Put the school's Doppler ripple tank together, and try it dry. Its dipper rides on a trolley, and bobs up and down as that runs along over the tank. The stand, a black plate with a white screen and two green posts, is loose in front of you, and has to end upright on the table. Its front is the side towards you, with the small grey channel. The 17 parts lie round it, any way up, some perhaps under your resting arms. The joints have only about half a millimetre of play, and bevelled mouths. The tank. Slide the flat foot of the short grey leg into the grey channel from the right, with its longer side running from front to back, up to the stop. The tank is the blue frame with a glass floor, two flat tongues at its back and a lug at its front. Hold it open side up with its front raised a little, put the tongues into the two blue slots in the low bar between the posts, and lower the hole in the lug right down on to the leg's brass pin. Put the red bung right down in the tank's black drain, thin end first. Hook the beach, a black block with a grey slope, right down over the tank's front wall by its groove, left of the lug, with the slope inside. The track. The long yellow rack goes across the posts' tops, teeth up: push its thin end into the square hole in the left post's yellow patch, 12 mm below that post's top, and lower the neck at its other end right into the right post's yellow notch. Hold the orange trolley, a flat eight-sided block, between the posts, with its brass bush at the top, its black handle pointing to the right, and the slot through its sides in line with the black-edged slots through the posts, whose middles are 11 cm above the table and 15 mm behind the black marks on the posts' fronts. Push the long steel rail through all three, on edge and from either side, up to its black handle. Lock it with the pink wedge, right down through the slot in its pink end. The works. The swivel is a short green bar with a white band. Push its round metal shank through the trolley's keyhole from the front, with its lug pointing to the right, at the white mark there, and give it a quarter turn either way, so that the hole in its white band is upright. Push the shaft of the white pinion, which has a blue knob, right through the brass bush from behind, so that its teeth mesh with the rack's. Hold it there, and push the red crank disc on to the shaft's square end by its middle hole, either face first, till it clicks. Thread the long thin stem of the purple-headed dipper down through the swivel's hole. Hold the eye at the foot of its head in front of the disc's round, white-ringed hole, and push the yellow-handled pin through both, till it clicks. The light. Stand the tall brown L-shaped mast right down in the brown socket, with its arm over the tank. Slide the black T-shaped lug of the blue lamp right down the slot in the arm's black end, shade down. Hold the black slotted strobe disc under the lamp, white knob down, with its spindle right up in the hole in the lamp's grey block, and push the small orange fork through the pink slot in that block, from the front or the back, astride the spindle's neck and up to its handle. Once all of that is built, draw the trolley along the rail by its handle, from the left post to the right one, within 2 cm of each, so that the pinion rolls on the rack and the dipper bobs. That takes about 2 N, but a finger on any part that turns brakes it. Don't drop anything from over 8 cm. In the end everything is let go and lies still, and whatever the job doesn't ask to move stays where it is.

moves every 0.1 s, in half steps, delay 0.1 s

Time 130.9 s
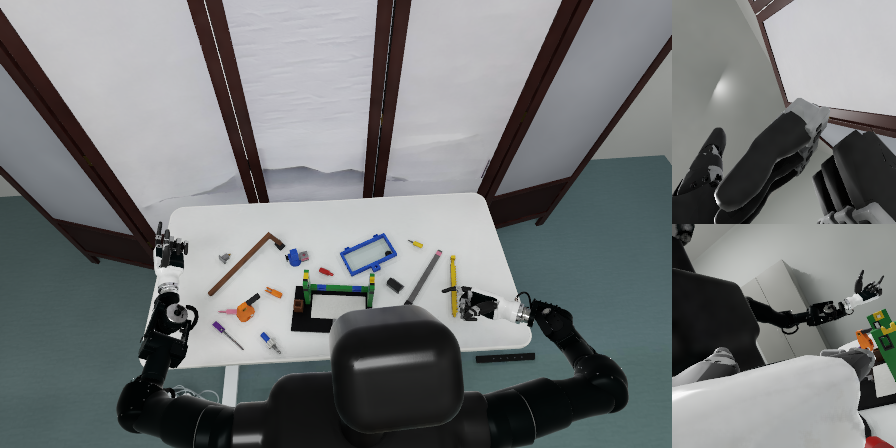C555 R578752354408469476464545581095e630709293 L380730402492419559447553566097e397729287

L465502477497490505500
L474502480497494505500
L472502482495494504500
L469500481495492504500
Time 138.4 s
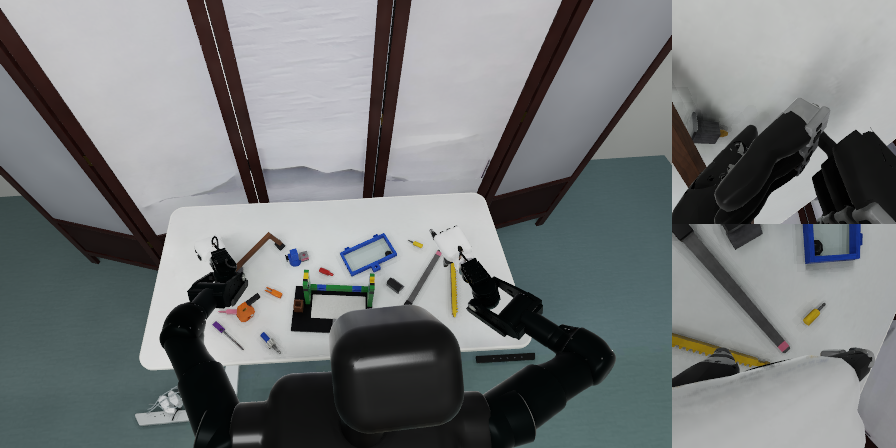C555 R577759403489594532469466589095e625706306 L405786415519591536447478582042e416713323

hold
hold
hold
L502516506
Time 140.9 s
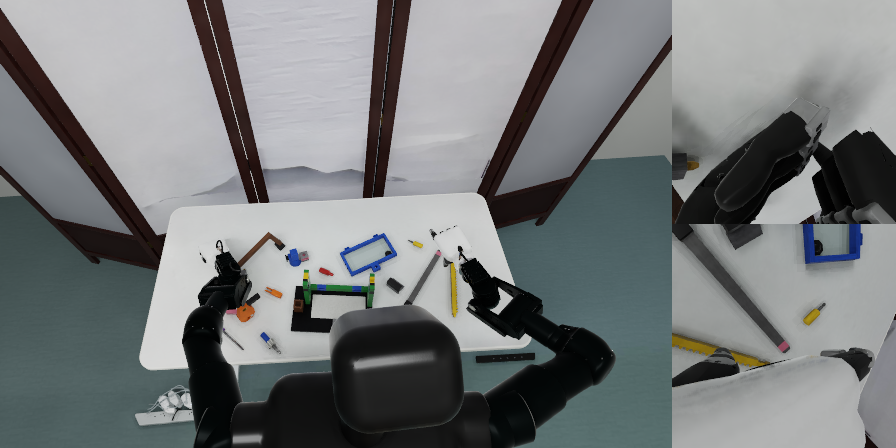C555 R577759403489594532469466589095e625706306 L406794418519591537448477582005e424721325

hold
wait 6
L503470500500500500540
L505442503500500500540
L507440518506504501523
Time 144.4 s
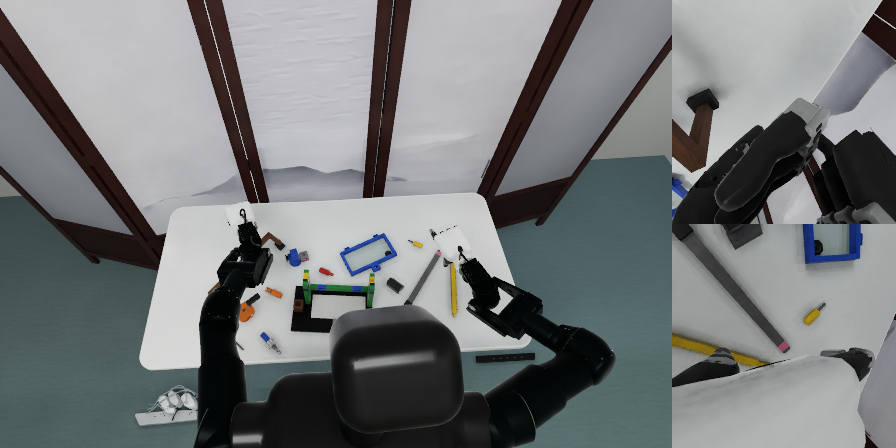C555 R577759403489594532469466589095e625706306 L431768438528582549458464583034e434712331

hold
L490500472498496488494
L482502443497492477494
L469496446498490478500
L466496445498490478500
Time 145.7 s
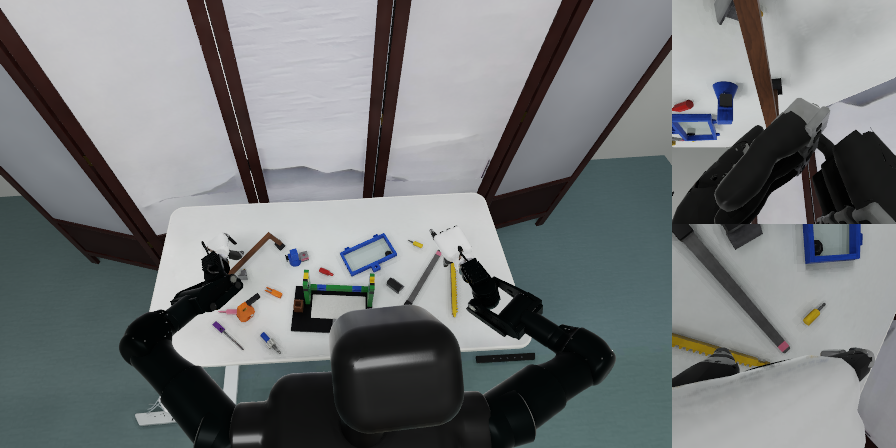C555 R577759403489594532469466589095e625706306 L423769409555567550437493578033e403701313

L485504469498494488500
L488504479498496491500e490484488
L494508489e500488500
L503504503
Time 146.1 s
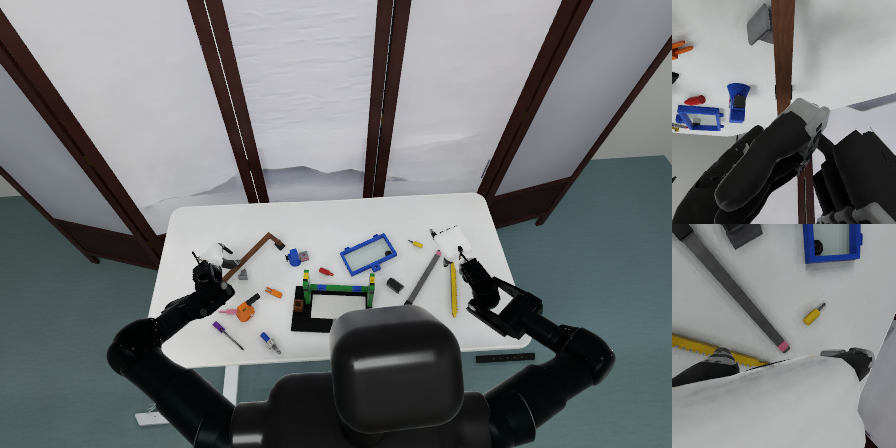C555 R577759403489594532469466589095e625706306 L420771403558564550435500576033e399700309

L505510503
L506516501
L506516501
L506516501500500497500
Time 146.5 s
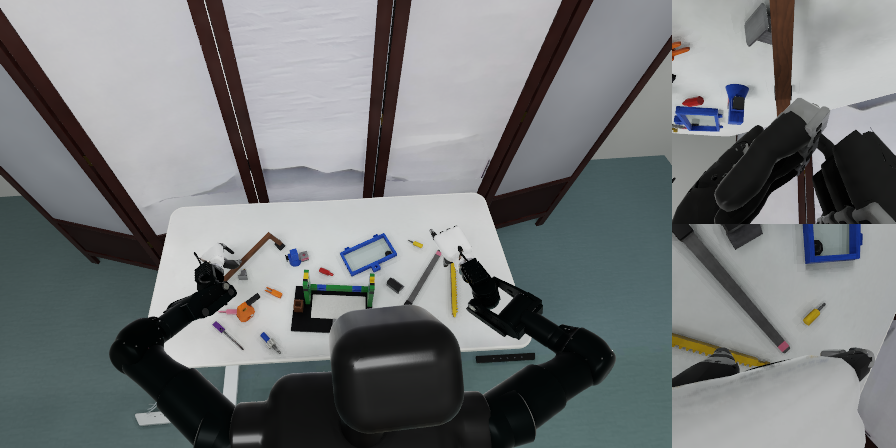C555 R577759403489594532469466589095e625706306 L422773404558563551435499576033e400701310

L501510502
L497504500e504494505
Le504492505
L501494504
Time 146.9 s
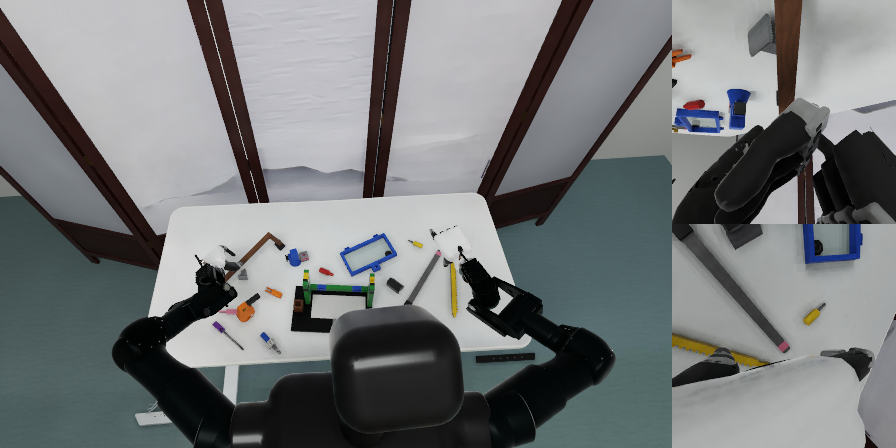C555 R577759403489594532469466589095e625706306 L422775404559563551435500576033e401701311

L501496502
hold
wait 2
L507514505
L512522511
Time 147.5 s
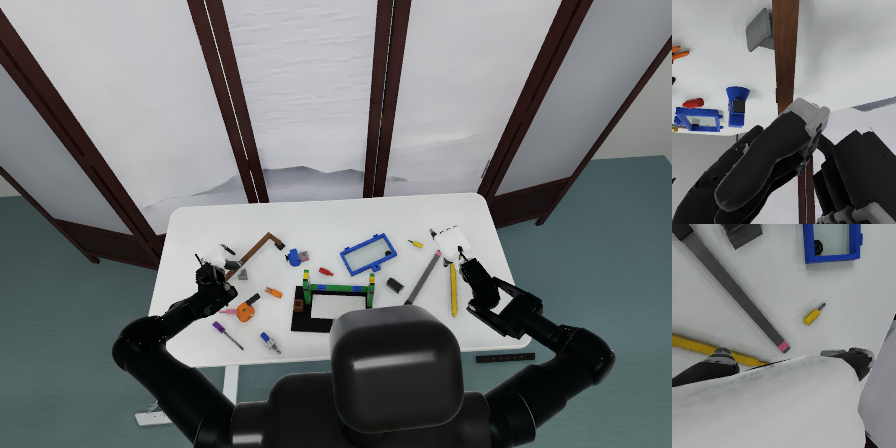C555 R577759403489594532469466589095e625706306 L422774404559563551435500576033e401701311

L515526509
L509516505
L508514504
L507514505
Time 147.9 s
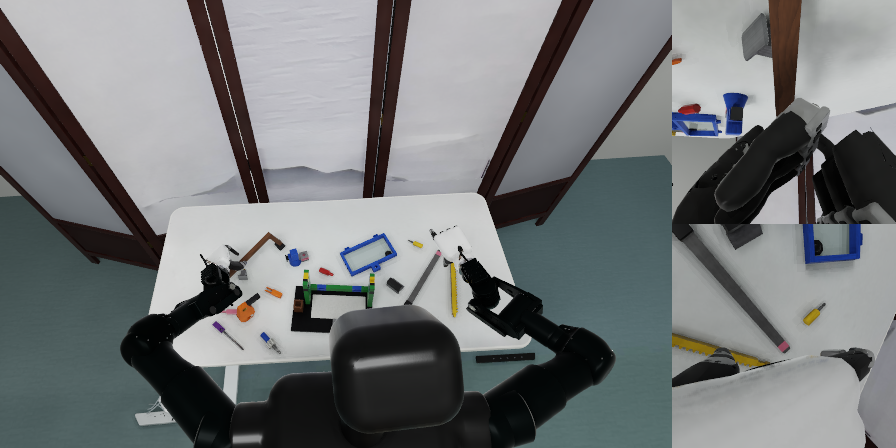C555 R577759403489594532469466589095e625706306 L424778406559563551435500576033e403704314

L507516505
L507514505
L508514506
L508514506
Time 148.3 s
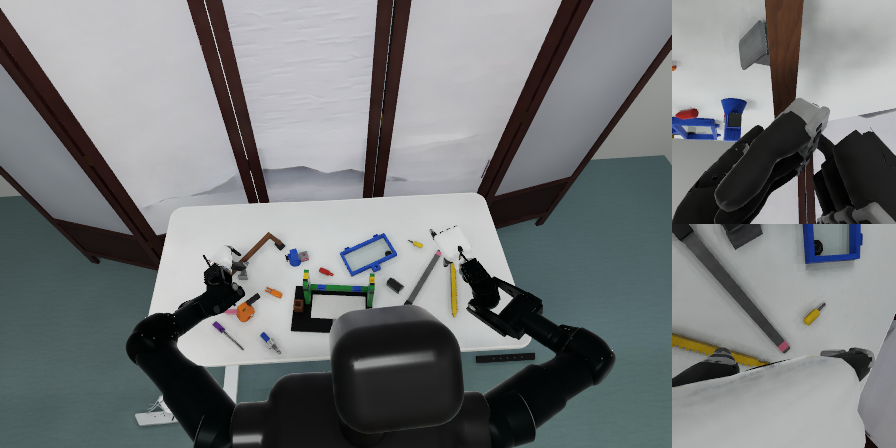C555 R577759403489594532469466589095e625706306 L425781407559563551435500576033e405706315

L505508503
L503504500
hold
hold
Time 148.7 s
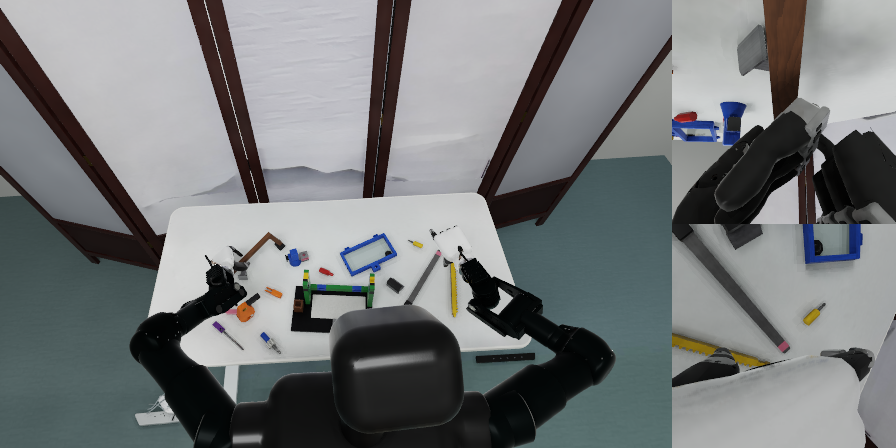C555 R577759403489594532469466589095e625706306 L426782407559563551435500576033e406707316

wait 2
L501500502500498500469
L501500502500500500469
L500500500500500500493
L500498500500500500492
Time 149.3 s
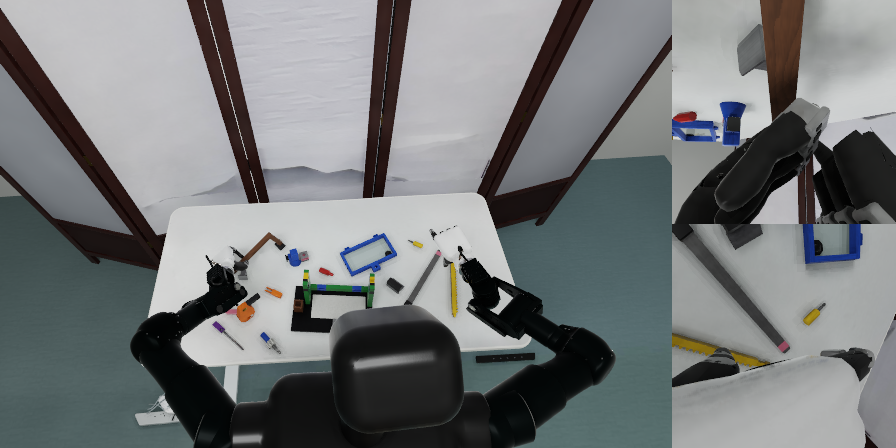C555 R577759403489594532469466589095e625706306 L426782408559563551435500576012e406707316

L500498500500500500492
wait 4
L500492500
L501484502
L489482509
L474486516
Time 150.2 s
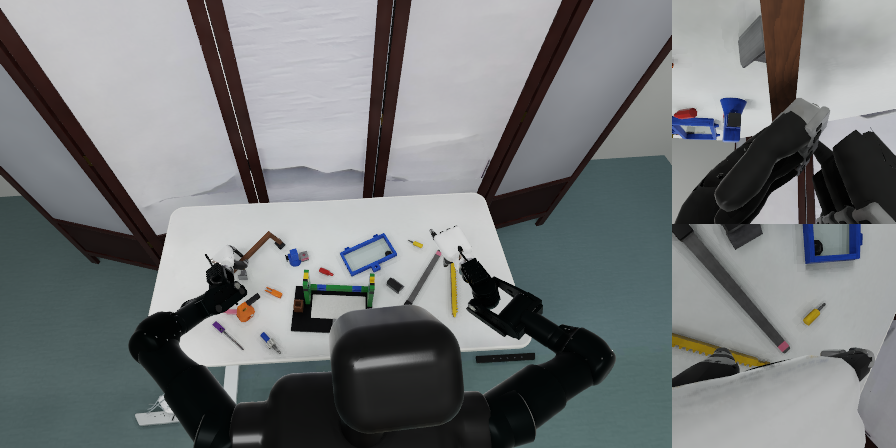C555 R577759403489594532469466589095e625706306 L426780408559563551435500576012e406706316

L461492522
L459498523
L465502518
L476504512
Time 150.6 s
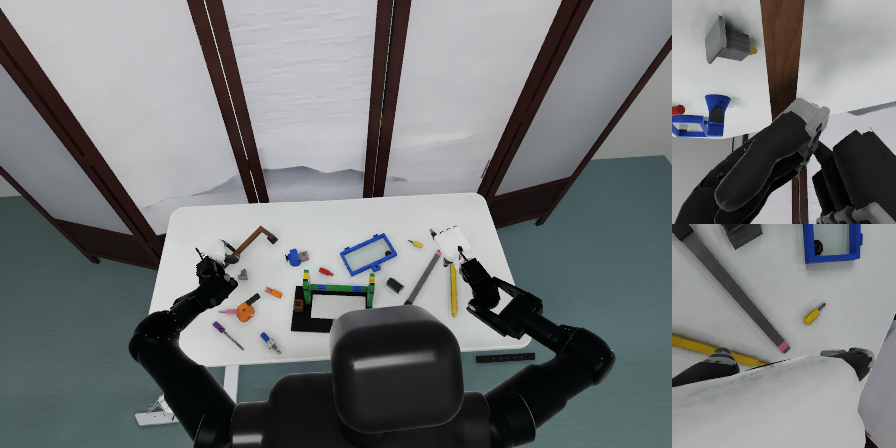C555 R577759403489594532469466589095e625706306 L419779412559563551435500576012e406706316

L482506510
L486508509
L489508509
L491508508
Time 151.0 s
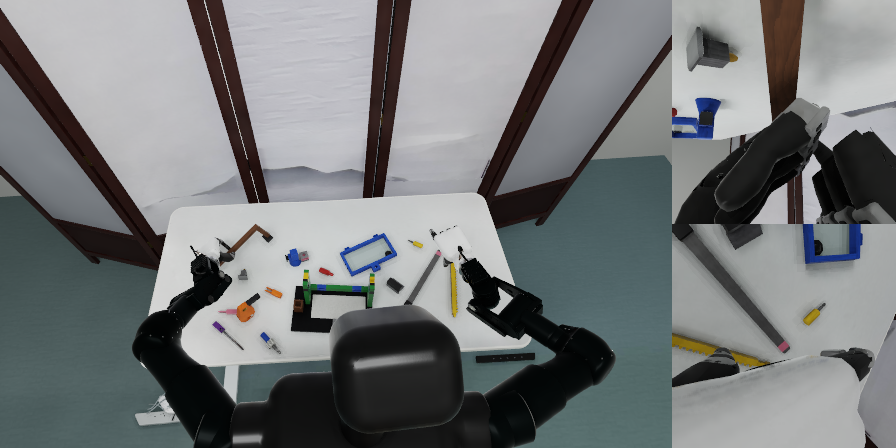C555 R577759403489594532469466589095e625706306 L415779414559563551435500576012e406707316

L492508506
L497512503
L500516500
L502512499
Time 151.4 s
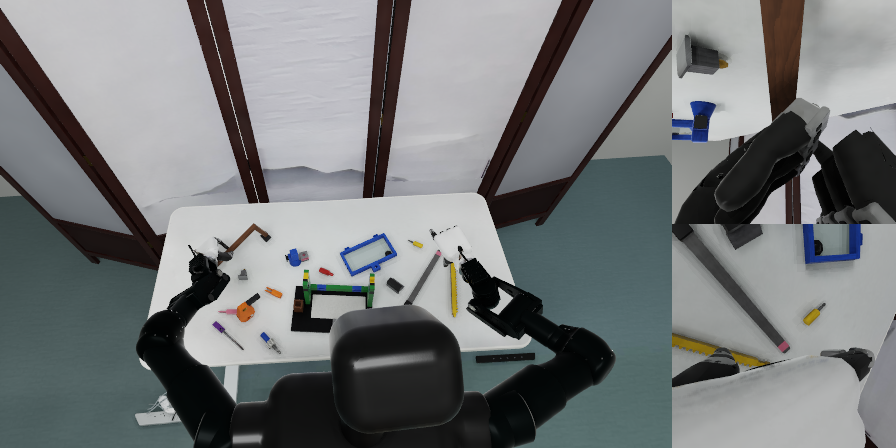C555 R577759403489594532469466589095e625706306 L413781415559563551435499576012e407708317

L502504499
hold
hold
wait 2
L501502502500498500538
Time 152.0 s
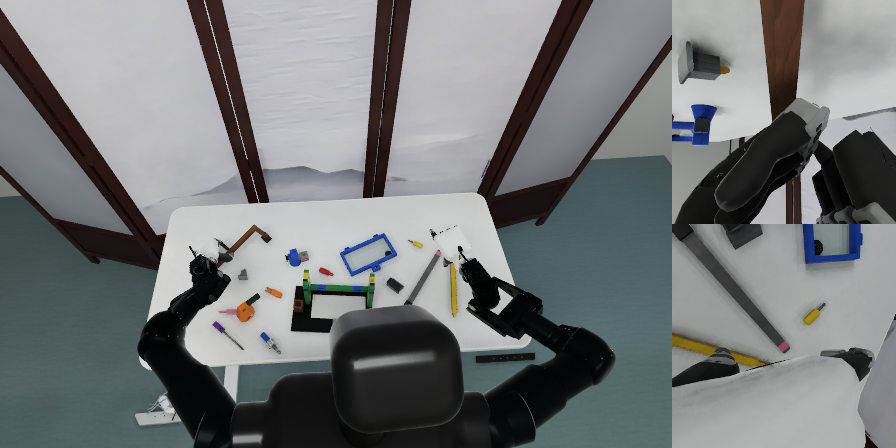C555 R577759403489594532469466589095e625706306 L413782415559563551435500576012e408709317

L501502502500498500538
L503500500500500500523
L500500500500500500506
hold
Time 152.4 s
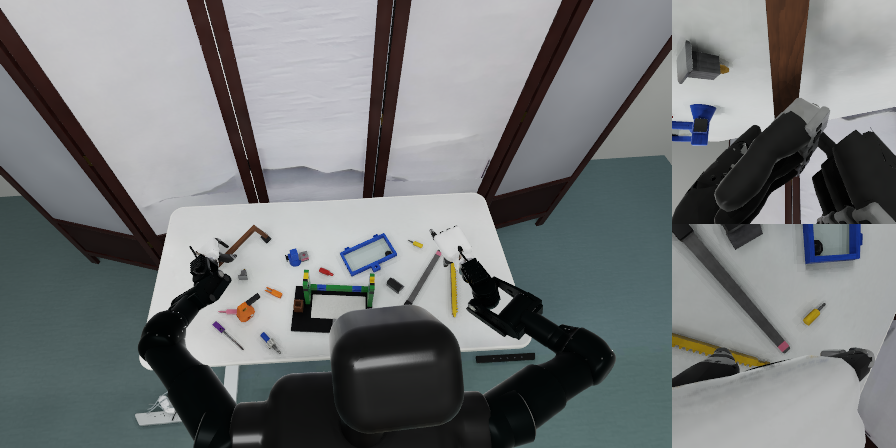C555 R577759403489594532469466589095e625706306 L414782415559563551434500575039e407709317

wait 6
L484484487500500500506
L471468474500498500506
L462456466504516515500
L467454465504536527500
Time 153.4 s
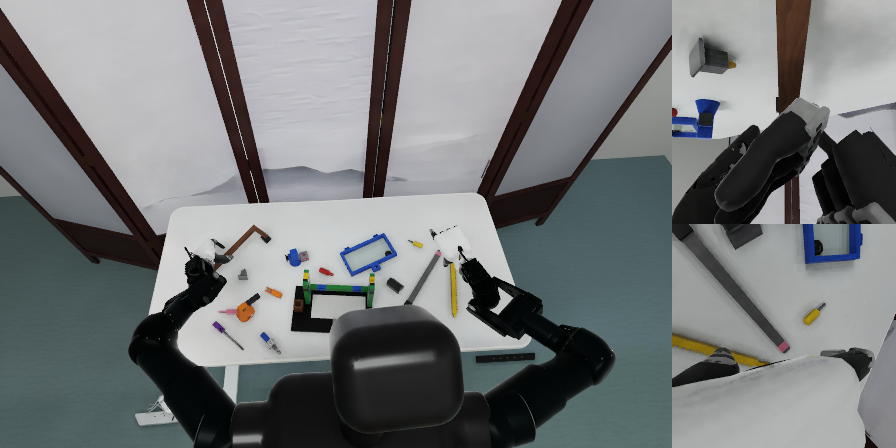C555 R577759403489594532469466589095e625706306 L411778412559564550436498577042e404706314

L478456466504542530500
L489454470507544533500
L510462481505546532500
L525468493505544532500
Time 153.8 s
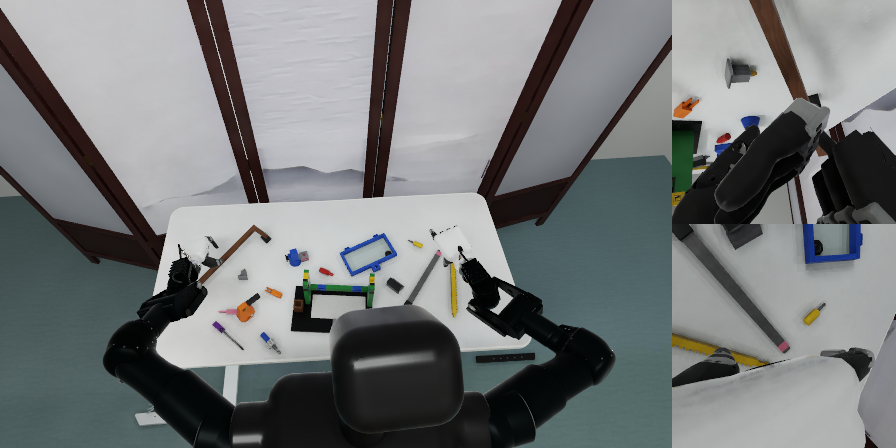C555 R577759403489594532469466589095e625706306 L408770405556576534466483593042e398698308

L541478506505546535500
L549484512505548535500
L552490517505550535500
L551496515505550535500
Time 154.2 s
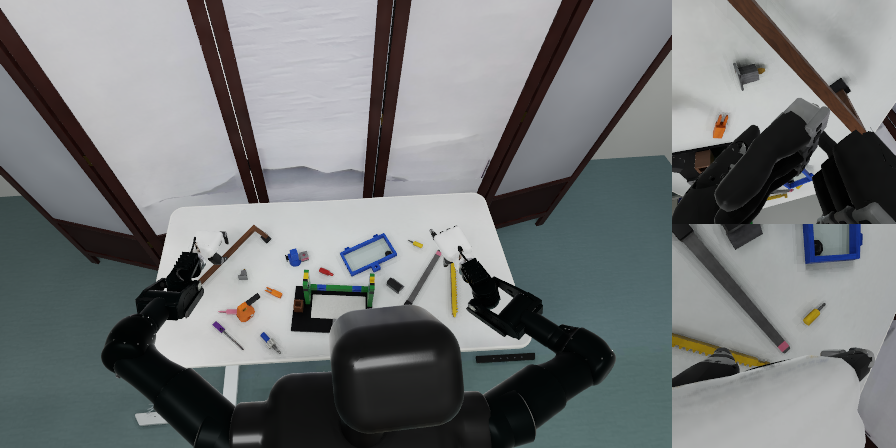C555 R577759403489594532469466589095e625706306 L416766406544588519505476597042e400694309

L542510507504546530500
L534520498504542527500
L516534485505544532500
L505542478505550535500
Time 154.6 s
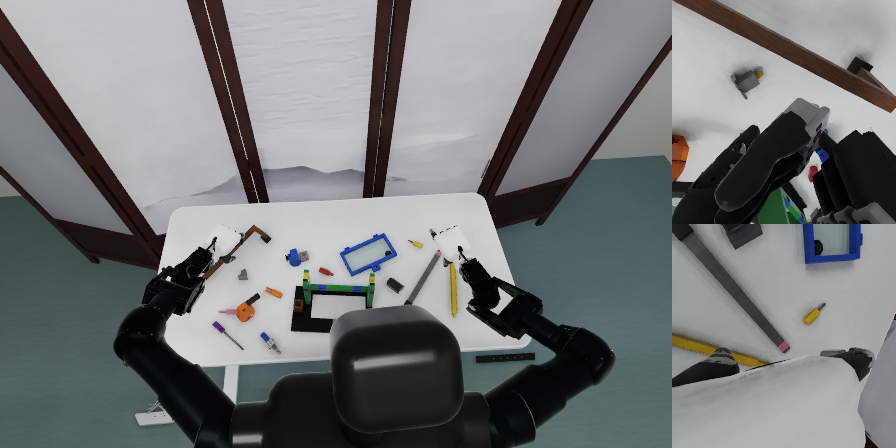C555 R577759403489594532469466589095e625706306 L423769406527596511543478588042e403694314

L494548474503550536500
L491548474503550536500
L494548477504546533500
L495546481502542532500
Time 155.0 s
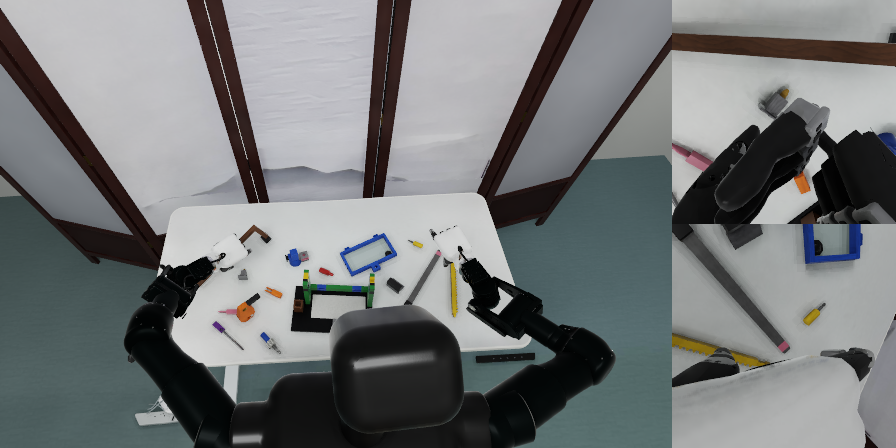C555 R577759403489594532469466589095e625706306 L422777402504600509576491565042e406697316

L498538488501524517500
L500530497501506504500e500530500
L500524497e496528495
L498522494
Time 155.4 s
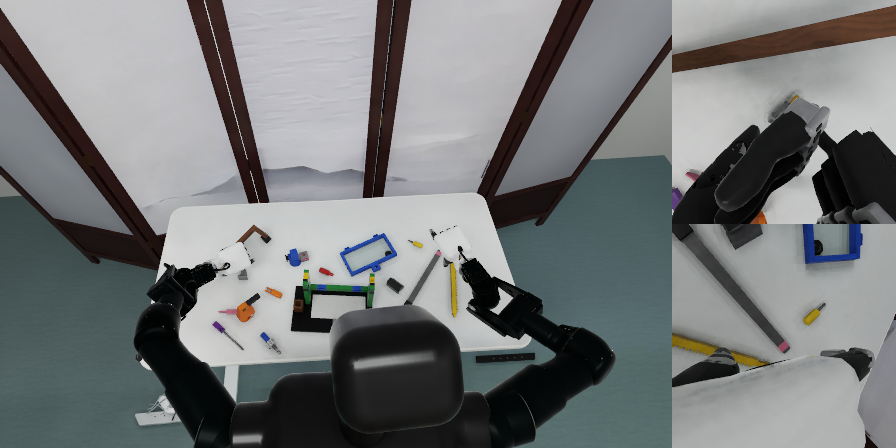C555 R577759403489594532469466589095e625706306 L422784400495599511585498553042e408701318

L497512497
L502504499
hold
hold
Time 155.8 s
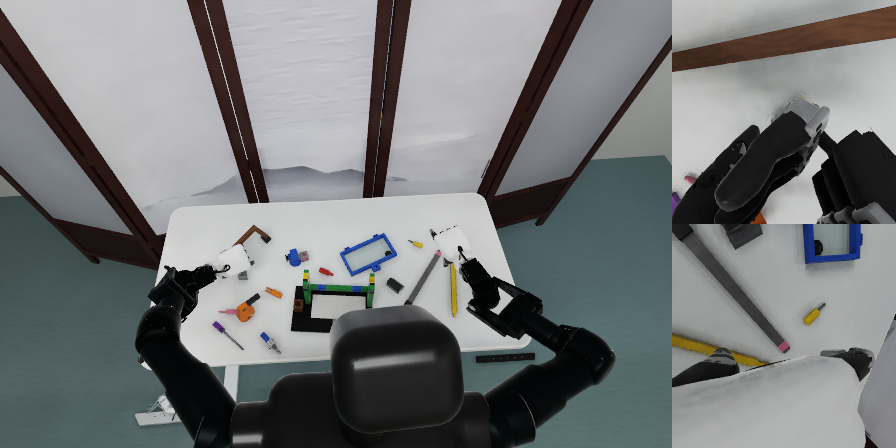C555 R577759403489594532469466589095e625706306 L421786400495599511585499553042e408703318

L502518499
L500530500
L502532499
L503526500
L503522500
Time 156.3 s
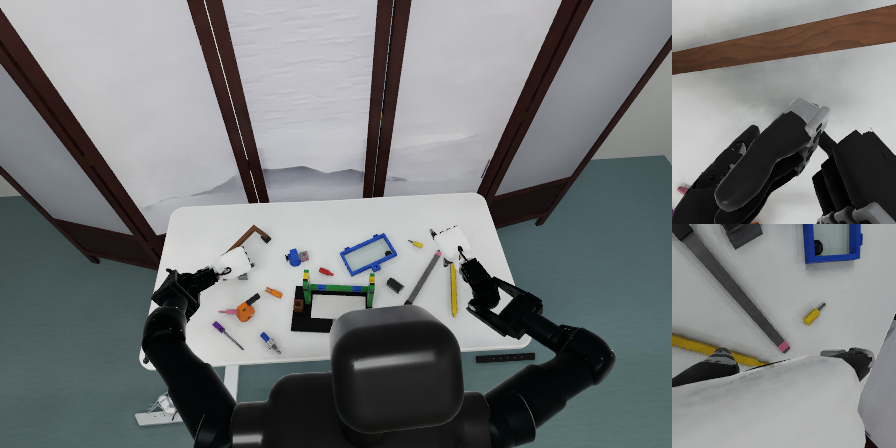C555 R577759403489594532469466589095e625706306 L421790400494599511585499553042e409707319

L502520499
L502518499
L502514499e501522494
L502512499e501522494
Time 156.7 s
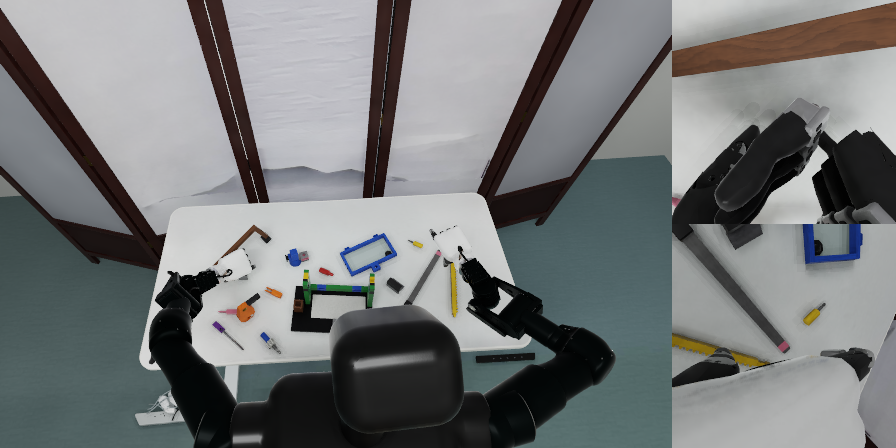C555 R577759403489594532469466589095e625706306 L421793401495599511585499553042e411711319

L496518495
L497514497
L502508499
L502504499
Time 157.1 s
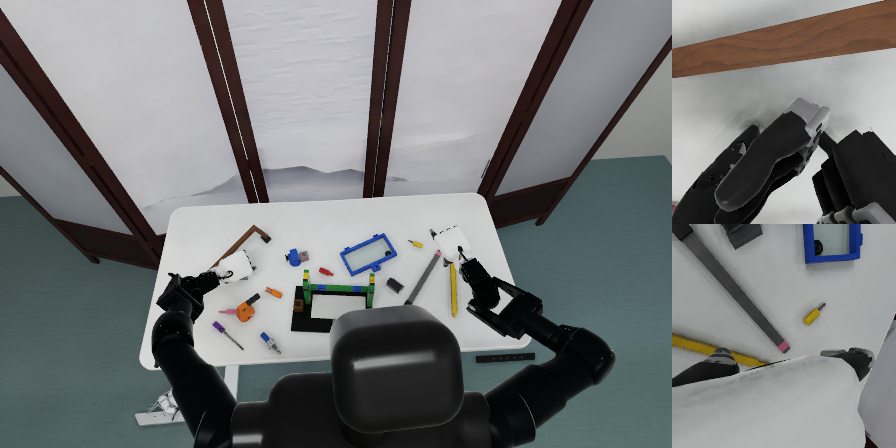C555 R577759403489594532469466589095e625706306 L421795400494599511585499553042e411714319

hold
hold
hold
L502502499498502501460
L502502499498502501460
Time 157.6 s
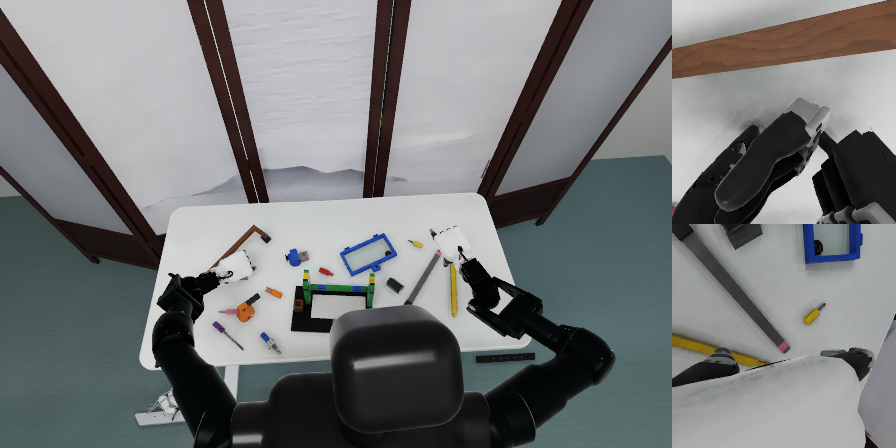C555 R577759403489594532469466589095e625706306 L421796400494599510585499553031e411714319

L500500500500500500484
L498500501500500500491
L500500500500500500491
L500500500500500500491
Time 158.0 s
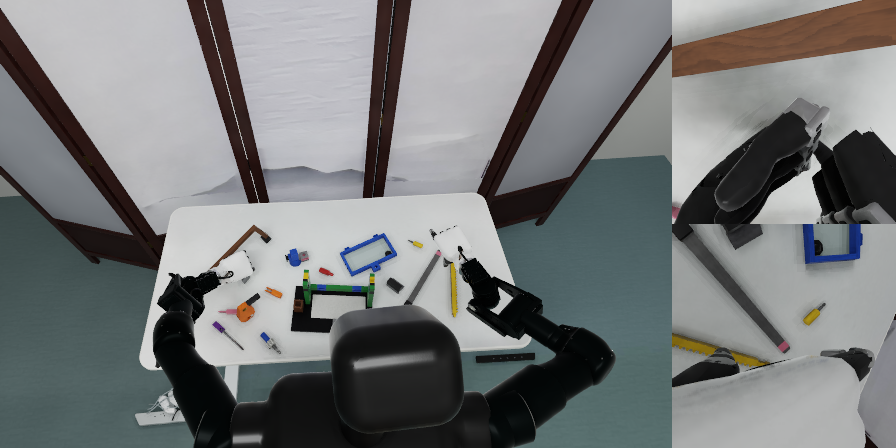C555 R577759403489594532469466589095e625706306 L421796400494599510585499553013e411714319

hold
hold
hold
hold
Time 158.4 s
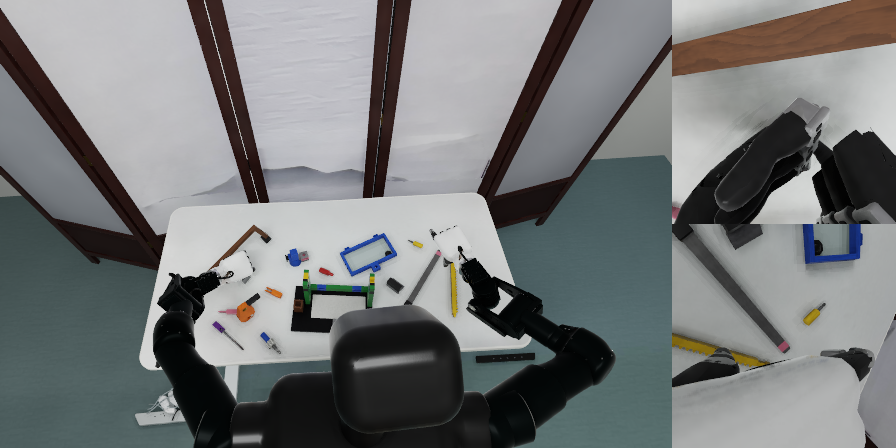C555 R577759403489594532469466589095e625706306 L421796400494599510585499553013e411713319

hold
R489492493501500507460 L502476499
R479482486501498517460 L503452497
R465470477502494527464 L513438497500494484491
R458464467501494533479 L525438493500486469491
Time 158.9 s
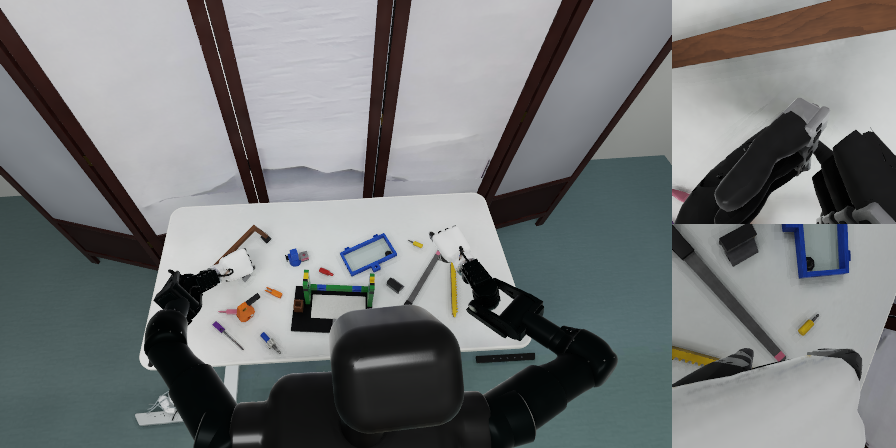C555 R573756401479592533471462588048e626705305 L423790400497600509585498553013e408709317

R455462464502494534492 L539452484496478457491
R455464464503494536500 L549462481492474452491
R457464466503494536500 L554472477486474452491
R455464464501494536500 L555476476486476452491e476514468
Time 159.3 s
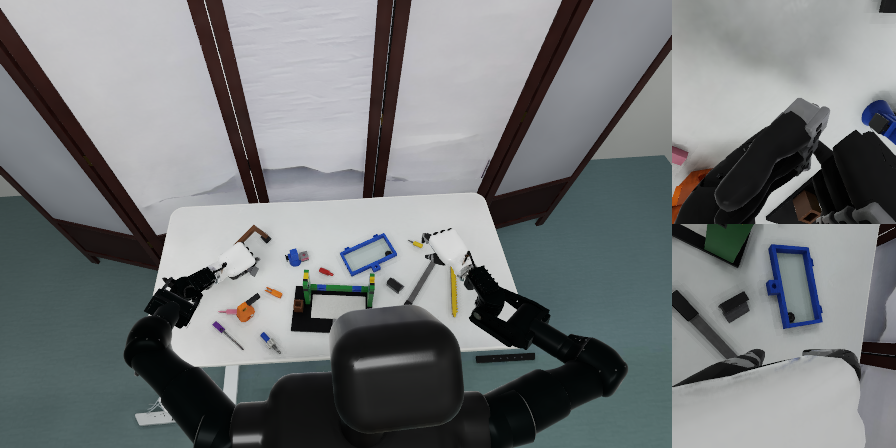C555 R562747394454582534478453585033e628705300 L432780397527596508570475566013e402706312

R454464465501494536500 L556478477484478451491e479520468
R454464465503494536500 L553484473481478451491
R452464464502494537500 L555478476481478451491
R450464464502494537500 L556474480479478452491
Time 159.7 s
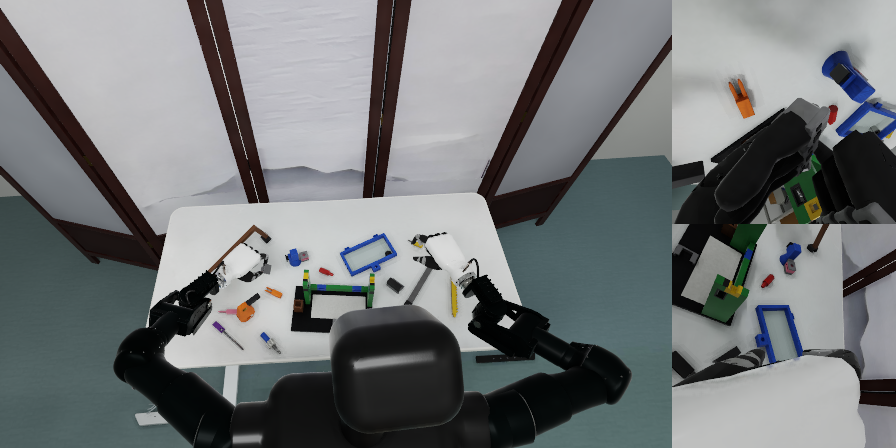C555 R552737388432565533489446583033e629706297 L445774394559580505545461580013e399708307

R448462465502492537500 L554468484479480452491
R445464465500492538500 L553462485480482450491
R447462466502494537500 L551458490478484451491
R445462465503492539500e482566491 L549458491476484452491
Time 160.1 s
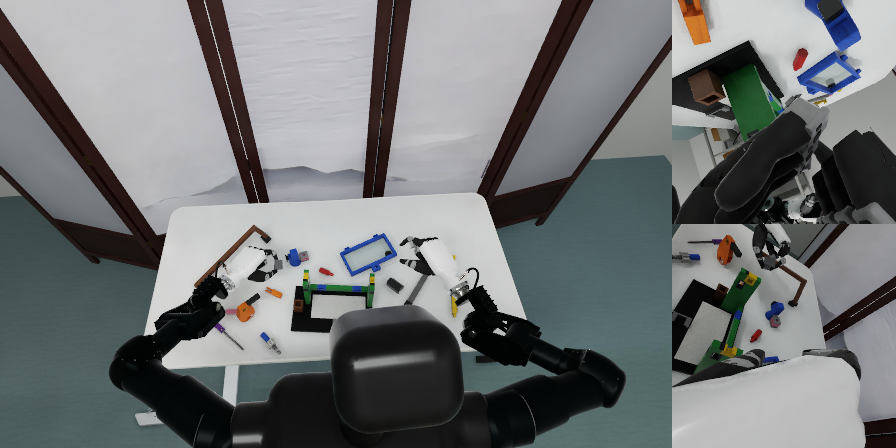C555 R542729381416544531500442582033e628711296 L456766391584554506518463591013e397710304

R455468470501494533500e480570485 L549454494478486451492
R462488472496494527500 L551454492478488451492
R472486482498496520500 L553454493475490451492
R481486487500498516500e481544487 L555454491474492449492
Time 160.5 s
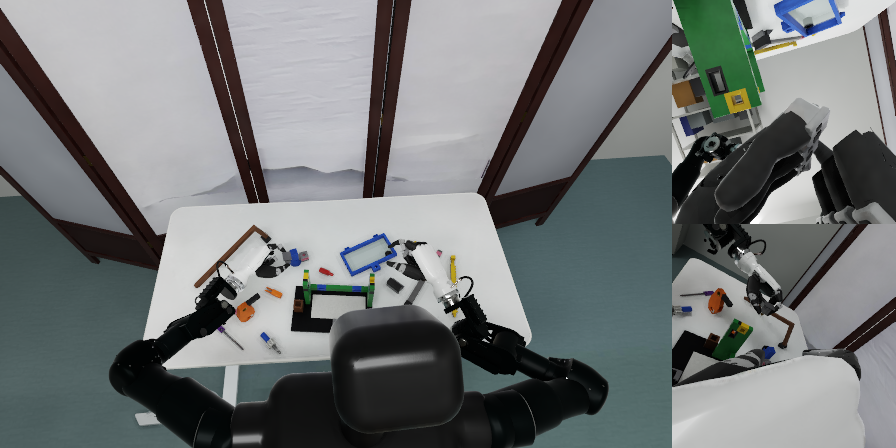C555 R533722376407524528509442581033e625722295 L466755391597521510495476597013e397713303

R491494492499498508500e484542480 L553454493472494450492
R494510492 L555454491472496450492
R499506498 L556450493474498452492
L558452492472500450492
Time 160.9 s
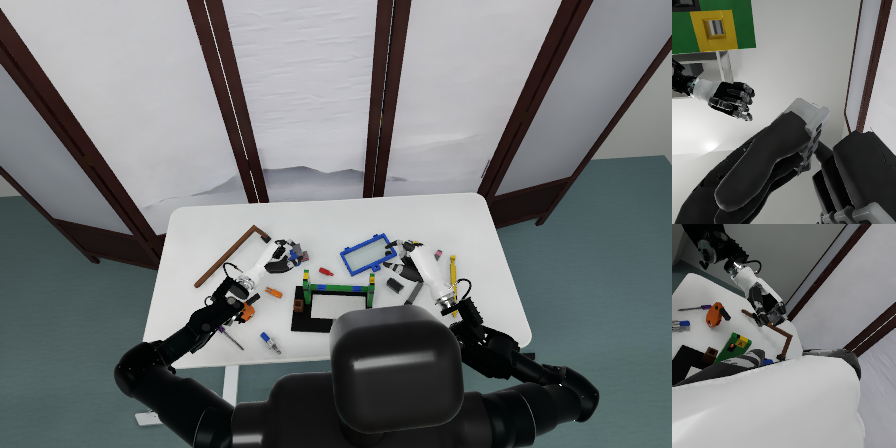C555 R531721374406519527511443581033e622728292 L476744390598487515485499599013e398716303

Re490522488 L558450492472502450492
Re487526485 L559450490472504450492
R497508497 L561448492472506450492
L561448492471508452492
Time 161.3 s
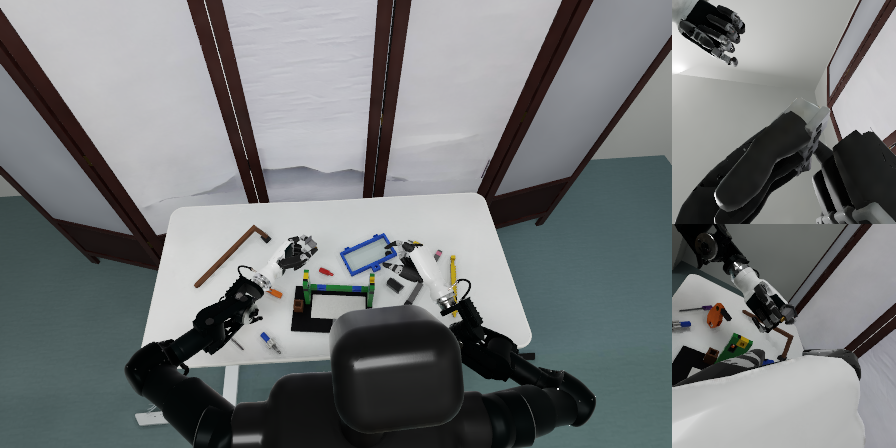C555 R531721374406519526511443581033e621730291 L487733390587455521489525596013e402721305

L561446492471510452492
L561444492471510452492
Re490520488 L562446491469512453492
Re489522486 L562444491469514453492
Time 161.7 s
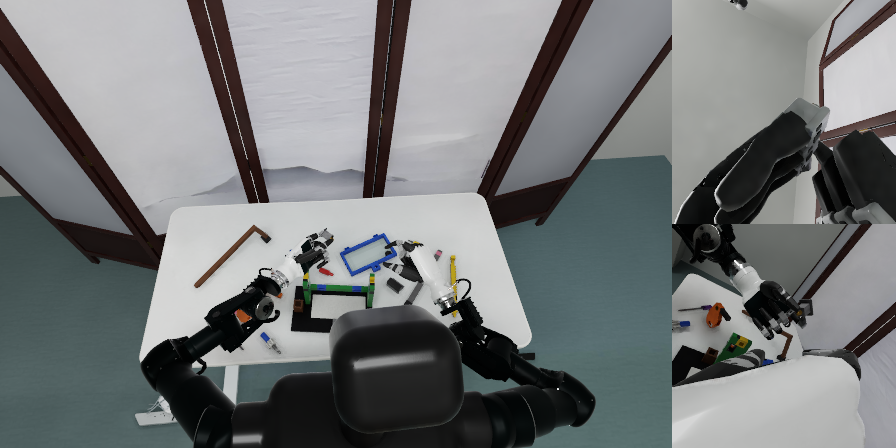C555 R531720375406520527511442581033e621731291 L498722389568433529507546588013e408727308

R499504498 L564448489469514456492
L564452487469514458492
L556476480469514466492
L548500474470514473492
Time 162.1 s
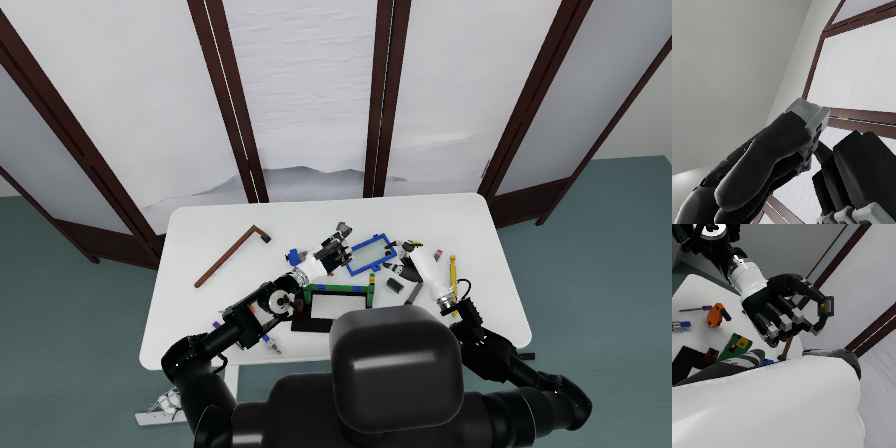C555 R531721374406519527511443581033e620733289 L509712388548423541531559574013e416733312

L534530469461514475492
L526546466454512473492
L517548470458508477492
Re495510494 L514540473465506482492
